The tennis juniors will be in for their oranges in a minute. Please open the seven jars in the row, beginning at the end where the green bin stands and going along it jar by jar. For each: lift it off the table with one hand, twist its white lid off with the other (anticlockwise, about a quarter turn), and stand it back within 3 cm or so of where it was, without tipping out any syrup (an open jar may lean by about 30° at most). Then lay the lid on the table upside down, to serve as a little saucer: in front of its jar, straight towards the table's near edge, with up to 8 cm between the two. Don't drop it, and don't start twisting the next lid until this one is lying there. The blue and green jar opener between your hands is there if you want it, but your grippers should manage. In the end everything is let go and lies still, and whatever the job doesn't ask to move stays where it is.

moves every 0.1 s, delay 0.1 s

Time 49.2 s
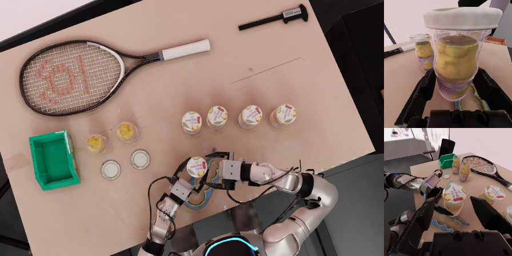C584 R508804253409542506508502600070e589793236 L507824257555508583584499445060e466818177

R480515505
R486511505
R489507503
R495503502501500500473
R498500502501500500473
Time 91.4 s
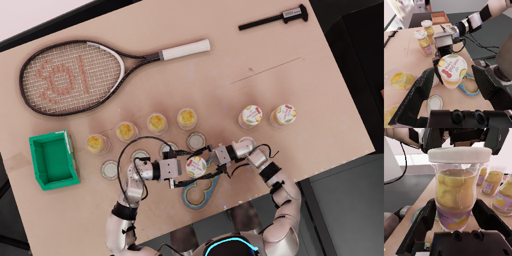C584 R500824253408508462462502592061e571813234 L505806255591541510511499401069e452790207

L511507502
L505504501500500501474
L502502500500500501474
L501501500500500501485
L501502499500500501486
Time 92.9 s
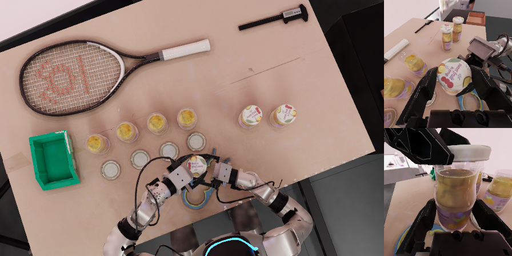C584 R501824256405509529530504595061e580819214 L507807258570542558564500423058e450794199

R501500500502514499490 L500496498498490500490
R501502498501508498490 L501492497498495499490
R501503498501503498490 L501491497
R501504498501502498490 L502491498
R499502495 L499497500
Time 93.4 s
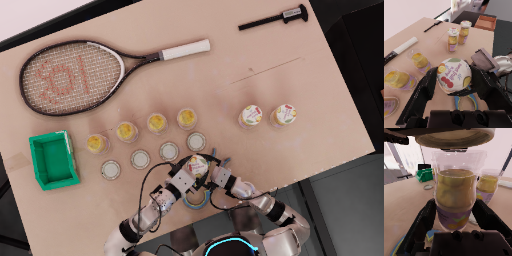C584 R501824257412510546546503589061e579821210 L507803257563542565572499431058e450794199

R499501495
R499501495 L497502501
R499500497 L497502501
R499499498 L498501501
hold
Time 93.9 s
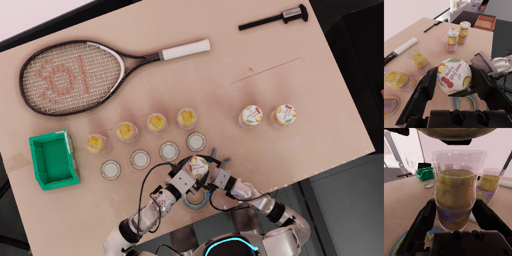C584 R501825257412510546546501589061e579821209 L507803257563543565572499431058e450794200

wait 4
R505500510499506500490 L501491501499501497490
R510500520499512499490 L502481502497502494490
R521501541498524498490 L507467505491507479490
R530502556497532497490 L510459508486511466490
R534502566497537497490 L511462511482514455490
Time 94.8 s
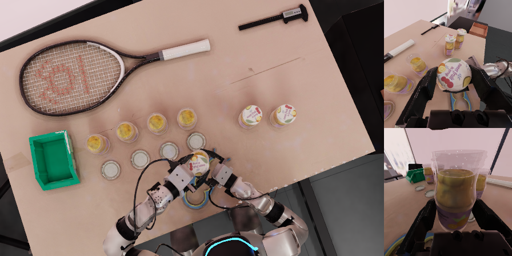C584 R505824264421510560560502580061e576822209 L508796258571538560568485428058e451792203

R537505569497539496490 L511465513482515451490
R535512567496535496490 L509466514484515450490
R533515565497531495490 L508465513486516449490e527523522
R522523554497521496490 L507468510489514455490e528521521
R512528543498513497490 L505471507492513461490
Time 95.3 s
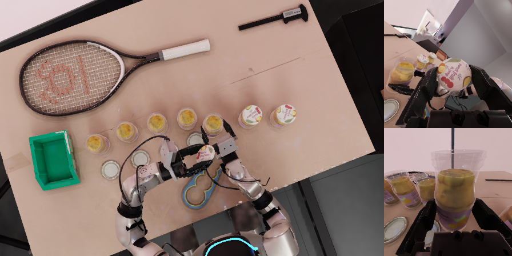C584 R517826292459515590591502541061e565824216 L513781264592487537519431430058e458798210

R505527526499505498490 L499480506495508475490
R502522515 L502484502497507482490
R502510507502501499517 L502488499500504491490e513506507
R500503504501500498517 L503490497501503495490e512506505
R501504502499500497513 L502495497
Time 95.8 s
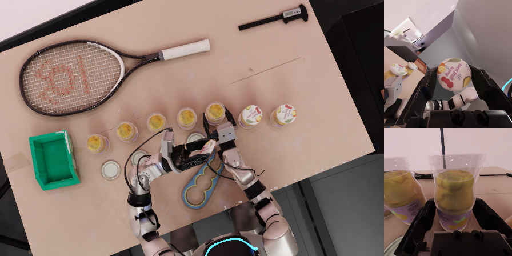C584 R519833300467514593594503533074e560823220 L513775267586459531488425435058e466803215

R501506501498500497500 L501498498
R501506501498500497500 L504498497
R501506501498500497500 L504497497
R501506501498500497500 L504497497
R501505500 L503498497
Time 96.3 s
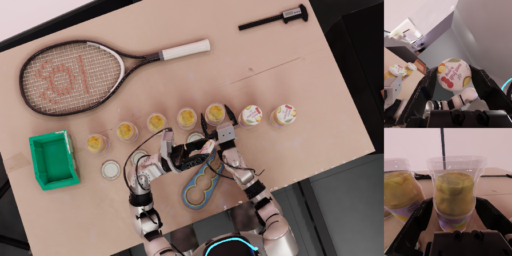C584 R519834300467515593594502534076e560823221 L513775267586460531488425435058e467804215

R501502500 L503497497
L502498498
L501498499
hold
hold
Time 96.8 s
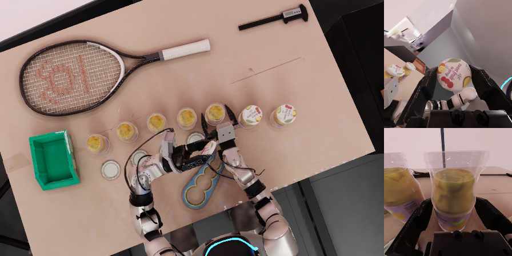C584 R519835301467516593594500533076e561823219 L514774266586459530488425435058e467804215

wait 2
R502497494
R504494487
R509484472502500500500
R512474460504500500500
R511462452514497499500
R509453450523495498500 L501500501499501499490e508504503
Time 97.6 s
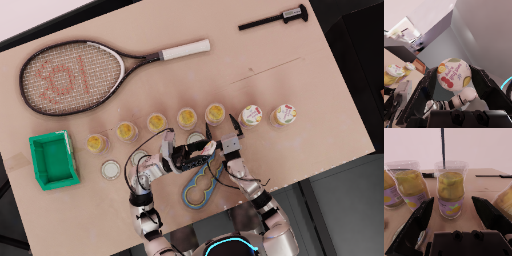C584 R523828288466512593594497534076e569823212 L514774266586459530488425435058e468804216

R508446457531487498500 L504500502497503495490e513504506
R509442462534481499500 L505500505495505492490
R508436471535474499495 L507499507492509487490
R510433476534472499495 L512499507490513483490
R510433481532472498500 L515500508488515480490
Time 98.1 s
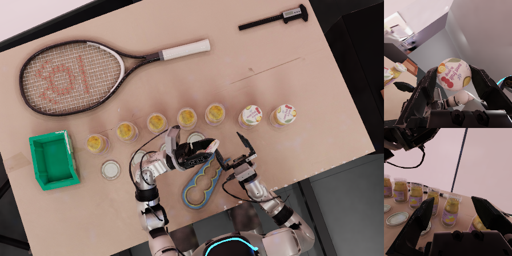C584 R526807274443477579581474552073e583818205 L516773268583450525472424441058e473804219

R511435484530473498500 L514501508487515480490
R511447489524480498500 L513502508488513482490
R512458493519485500500 L512503507489511485490
R510473497511491500500 L510503504492508490490
R510480500508494500500 L507502503494506494490
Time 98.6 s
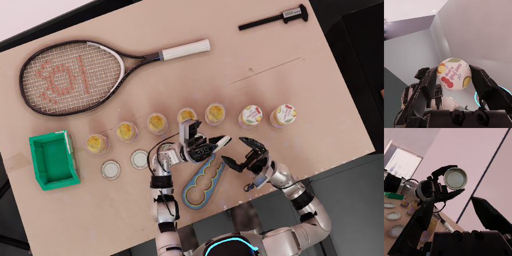C584 R527782267418456536557446562072e592810214 L522772271569431519440429463058e481801224

R509489502504498501500 L504502501497503497490
R508494504 L503502500
R507497505 L503502499
R506497505499503501500 L502502499
R506498505499503501500 L502502499
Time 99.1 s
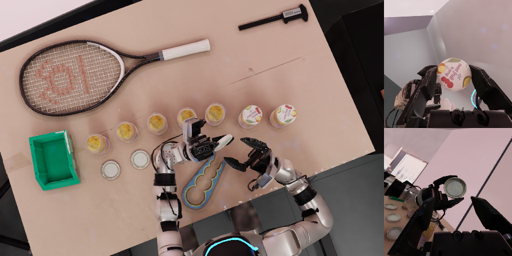C584 R528780266416455531554443562072e592808216 L523772271568429519437430466058e482800225

R506498505499503501500 L502502499
R505499504
R504500503
R502500502
hold
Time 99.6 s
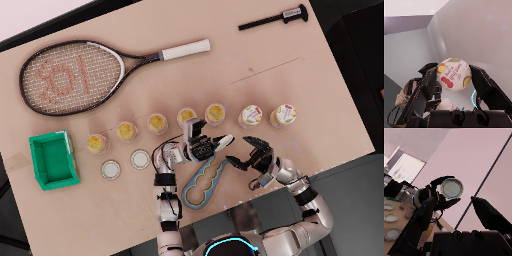C584 R529779267418454533556444561072e593808216 L523772271568429520437430466058e482800225

hold
hold
hold
R497497500
R493495500
R486488500
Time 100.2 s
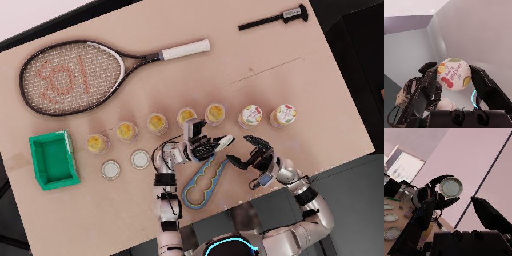C584 R529779268418455535557445561072e592808217 L523772271568429519437430466058e482800225

R479484499
R477485501
R478489503
R483494504
R486497503
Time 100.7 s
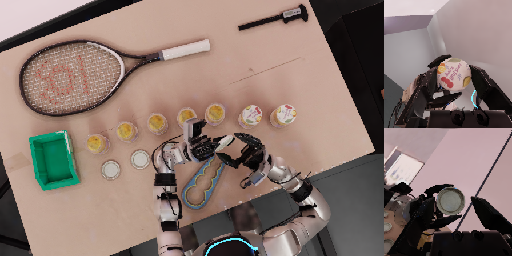C584 R521772269418454534557445561072e590807222 L523772271568429519437430466058e482800225

R492499501500499500472
R496500499501499500472
R499500499501500500484
R499499499501500500486
R499499499501500500486 L500500500500500500514
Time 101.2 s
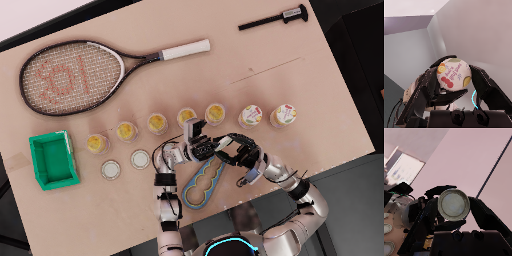C584 R520772269418455534556445562058e589807224 L523772271568429519437430466058e482800225

R499499499501500500486 L500500500500500500513
L500500500500500500509
hold
hold
hold
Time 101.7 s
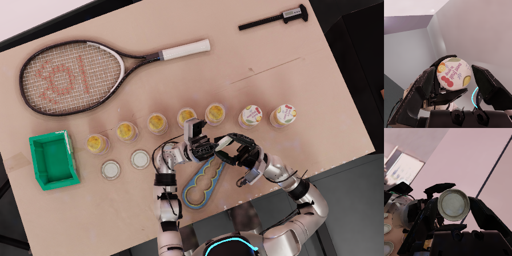C584 R520772269418454534556445562058e590807224 L523772271568429519437430466070e482800225

R501500498 L497502500
R503501496499500500490 L495504499
R507508496493503499490 L484516495502499504500
R512515497487506497490 L473526491504497507500
R511533507473511494490 L464529483512492519500
R509548516463514492490 L462526477520488529500
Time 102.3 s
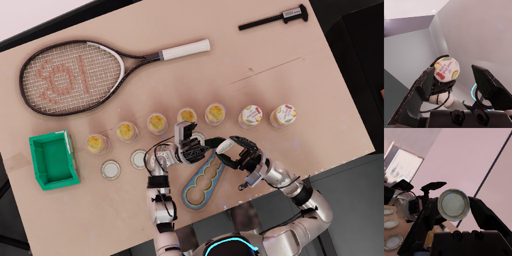C584 R522777268418461542557450565058e592806220 L516778269572433519442428462070e476801222

R507561521456517490490 L461519473528486538500
R507567521454518490490 L464516471530486540500
R508575514454520488490 L464514472531487541500
R510581507455521487490 L462514473531487542500
R509578503458522486490 L459513474532486542500
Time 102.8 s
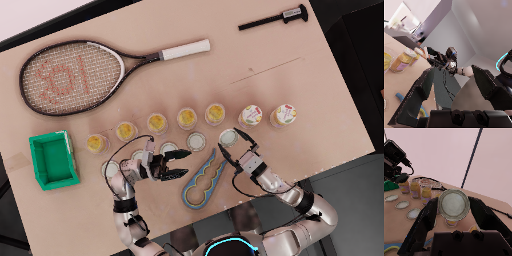C584 R526805277436514576575487565058e591806220 L496789256596482520504435424070e456799205

R506575503459523485490 L457513475532486542500
R501573508461526485490 L458509478532487539500
R498570511464528487490 L460507480530488537500
R499568507472530490490 L469501486525490529500
R504564505481531492490 L476497492520492522500
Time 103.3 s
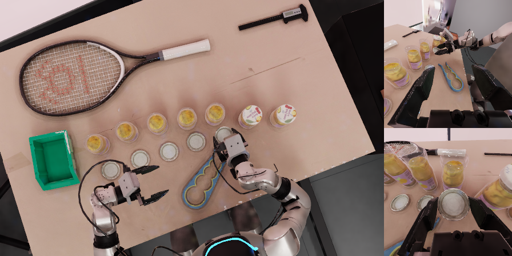C584 R525833281473562574595503532058e576814228 L479797245589525538543482411070e447793187

R505548503492524495490 L484494498514495513500
R505533504499516497490 L487495500509496508500
R504516503501507498514 L491496501505497504500
R501507500500502499512 L492497501503497503500
R499502499500500499509 L493497502502497502500e499493496
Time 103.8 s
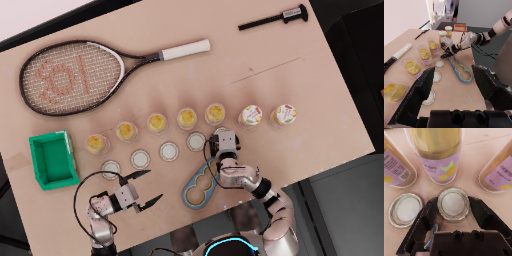C584 R527847282493568573600501509068e567819226 L476797244585530543546497411070e447791181

R499502498 L494497502502497502500e499493496
R498502498 L495497501
R499502498 L495498502
R499502498 L495497502
R499501499 L496498501
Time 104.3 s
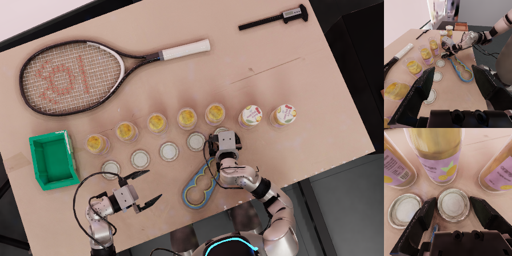C584 R527847282493568573600500509069e567819226 L475796244584531544547498412070e446790181

R499501499 L498498501
hold
hold
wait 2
R500489499
R500478499
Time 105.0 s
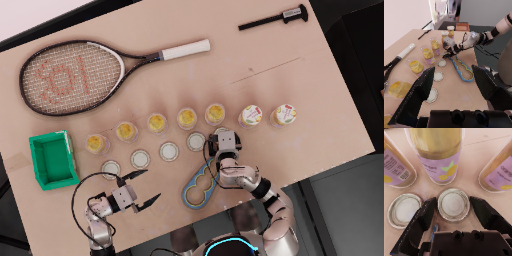C584 R527847282494568573600499509069e567819226 L475796244584531545548499412070e446790180

R503467498504499502500
R506460499509499505500
R516468493519497508510
R525479489527496510510
R536481497535495510506
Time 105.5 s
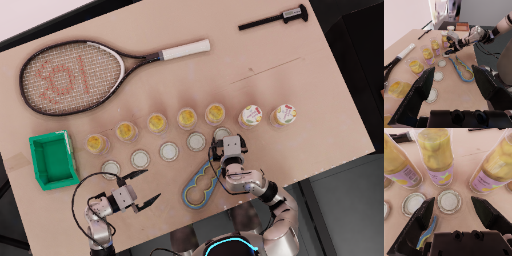C584 R533839277489559580599502512078e574818221 L475796244584531545548499412070e446790180

R537477506538493509500
R535477516536492506500
R531479520533492504500
R525482519526494502500
R520486513519496500500
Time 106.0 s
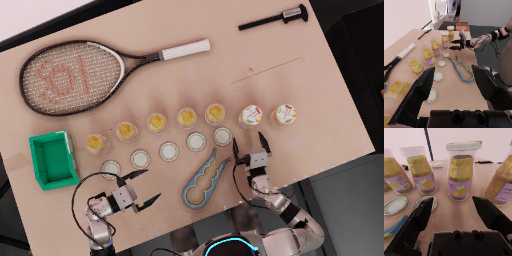C584 R546836281477521595597504523079e588815206 L475796244584531545548499412070e446790180

R511490507511498500500
R507492503506500500500
R504493501503501500500
R503494501
R503494501
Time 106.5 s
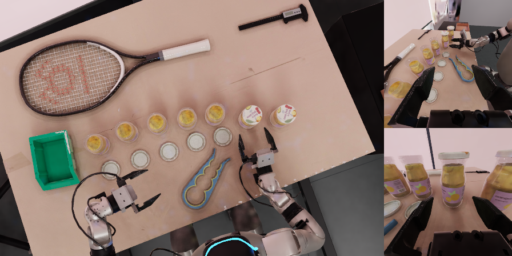C584 R549834283474511596597502526079e588815205 L475796244584531545548499412070e446790180

R503494501
R502495501
R501496501
R501498501
hold
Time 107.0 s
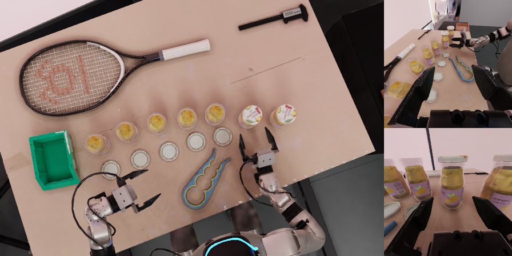C584 R550833283475509596597501525079e588815205 L475796244584531545548499412070e446790180

hold
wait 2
R499500504
R497500509
R495502520
R493505528
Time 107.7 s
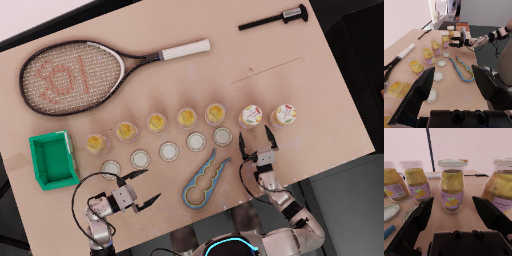C584 R549831286474507596597500526079e587815207 L475796244584531545548499412070e446790180

R494508529
R495509526
R497509519
R498507514
R500505507498500500465 Le499494498
